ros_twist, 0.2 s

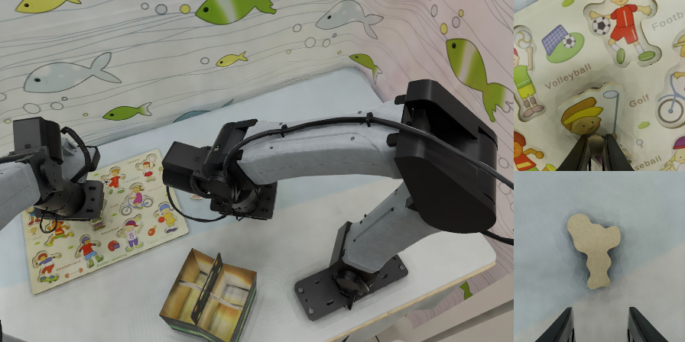R 188 -117 73, 26 -24 -93, -57 -82 5, 35. L 315 159 47, 29 -10 -95, -41 -91 -3, 11. Camera -120 11 709, 48 -22 -85, -41 -91 0

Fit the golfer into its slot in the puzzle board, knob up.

right_twist: {linear: {x: -0.001, y: -0.001, z: 0.002}, angular: {x: 0.00, y: 0.00, z: 0.00}}
right_gripper: {position: 0.034}
left_twist: {linear: {x: 0.000, y: 0.000, z: 0.000}, angular: {x: -0.01, y: -0.01, z: 0.00}}
left_gripper: {position: 0.000}
